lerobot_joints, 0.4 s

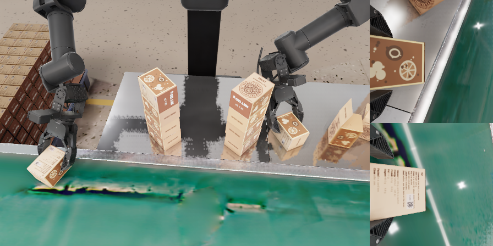R joints -40 -55 58 -76 -94 13 -38, 597 -458 41, 65 -27 -71, -39 -92 -1, 89. L joints -35 68 -88 -122 89 -25 72, 383 330 42, 61 34 -71, 49 -87 0, 84. Camera 1001 39 859, -60 -7 -80, -10 99 -2
{"right_j1.pos": -40.2, "right_j2.pos": -55.3, "right_j3.pos": 58.4, "right_j4.pos": -76.0, "right_j5.pos": -94.4, "right_j6.pos": 13.4, "right_j7.pos": -37.8, "right_grip.pos": 82, "left_j1.pos": -34.6, "left_j2.pos": 67.7, "left_j3.pos": -87.9, "left_j4.pos": -122.1, "left_j5.pos": 89.0, "left_j6.pos": -24.6, "left_j7.pos": 72.1, "left_grip.pos": 78}

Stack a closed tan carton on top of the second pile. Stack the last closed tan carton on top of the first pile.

{"right_j1.pos": -40.7, "right_j2.pos": -53.8, "right_j3.pos": 58.8, "right_j4.pos": -73.4, "right_j5.pos": -93.8, "right_j6.pos": 13.3, "right_j7.pos": -36.9, "right_grip.pos": 64, "left_j1.pos": -34.4, "left_j2.pos": 66.7, "left_j3.pos": -87.8, "left_j4.pos": -119.9, "left_j5.pos": 89.1, "left_j6.pos": -24.6, "left_j7.pos": 71.3, "left_grip.pos": 60}
